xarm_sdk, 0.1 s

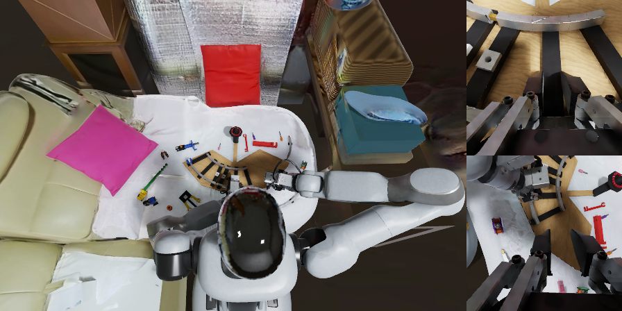R 361 -130 337, 44 38 -82, 90 -23 37, 25. L 469 15 52, 70 -6 -71, -8 -100 0, 22. Camera -80 34 1396, 47 -1 -88, -2 -100 -1
right.set_servo_cartesian([361.3, -130.3, 337.2, 155.4, -26.0, 86.9])
right.set_gripper_position(216)
left.set_servo_cartesian([469.4, 15.2, 51.5, 179.8, -44.4, -4.3])
left.set_gripper_position(190)

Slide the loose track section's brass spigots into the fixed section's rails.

right.set_servo_cartesian([361.2, -130.3, 337.2, 155.3, -26.0, 86.9])
right.set_gripper_position(222)
left.set_servo_cartesian([473.9, 25.6, 50.5, 180.2, -44.2, -4.2])
left.set_gripper_position(144)
